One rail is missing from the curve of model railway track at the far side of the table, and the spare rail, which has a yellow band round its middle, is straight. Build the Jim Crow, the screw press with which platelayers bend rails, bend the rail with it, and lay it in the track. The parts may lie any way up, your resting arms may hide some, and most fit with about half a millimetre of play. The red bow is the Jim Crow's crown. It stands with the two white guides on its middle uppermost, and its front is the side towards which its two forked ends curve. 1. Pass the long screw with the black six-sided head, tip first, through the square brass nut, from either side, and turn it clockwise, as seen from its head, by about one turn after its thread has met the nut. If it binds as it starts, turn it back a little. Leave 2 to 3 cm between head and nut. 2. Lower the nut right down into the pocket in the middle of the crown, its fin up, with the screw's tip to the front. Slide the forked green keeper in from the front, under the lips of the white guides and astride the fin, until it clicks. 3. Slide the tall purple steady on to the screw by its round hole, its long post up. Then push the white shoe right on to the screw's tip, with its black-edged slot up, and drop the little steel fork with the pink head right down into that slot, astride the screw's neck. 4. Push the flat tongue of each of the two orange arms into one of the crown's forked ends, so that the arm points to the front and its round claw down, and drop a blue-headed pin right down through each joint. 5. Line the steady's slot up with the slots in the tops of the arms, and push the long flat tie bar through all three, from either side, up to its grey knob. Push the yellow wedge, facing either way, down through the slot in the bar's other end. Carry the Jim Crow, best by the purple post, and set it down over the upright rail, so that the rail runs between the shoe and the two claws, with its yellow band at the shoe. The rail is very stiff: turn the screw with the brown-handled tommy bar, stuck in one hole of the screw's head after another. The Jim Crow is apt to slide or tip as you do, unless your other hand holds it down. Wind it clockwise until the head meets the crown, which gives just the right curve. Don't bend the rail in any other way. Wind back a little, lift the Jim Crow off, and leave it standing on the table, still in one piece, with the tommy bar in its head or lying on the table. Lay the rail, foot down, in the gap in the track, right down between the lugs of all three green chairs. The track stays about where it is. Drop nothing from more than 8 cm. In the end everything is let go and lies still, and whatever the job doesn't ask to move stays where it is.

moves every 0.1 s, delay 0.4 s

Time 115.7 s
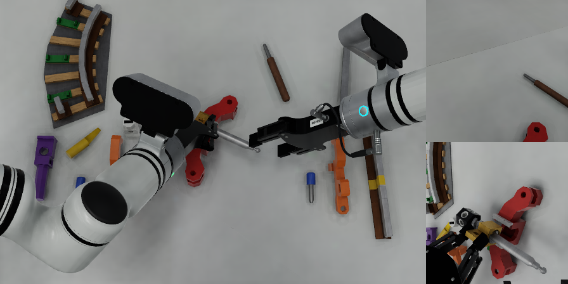C569 R519670313436576503576564497053e586564281 L497674328532570563589500454023e429582282

L500501500
L500502501499499500490
L500504500
L500504500
L500505500
L500506500
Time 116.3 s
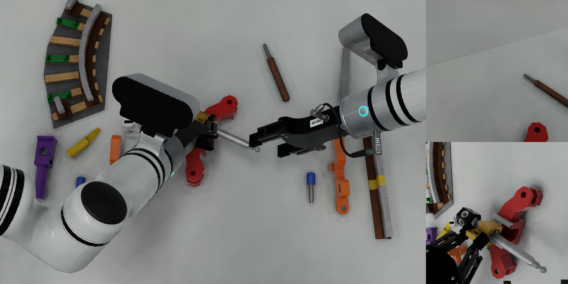C569 R519670313436577503576564497053e586564281 L496674328532570563589500455023e429582281

L500507499
L500507499
L500507499
L500507499
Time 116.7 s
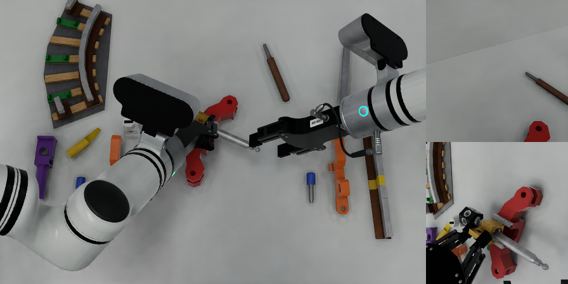C569 R519670313436577503576564497053e586564281 L496676329532571563589500455023e430583281

L500505499
L500502499
hold
hold
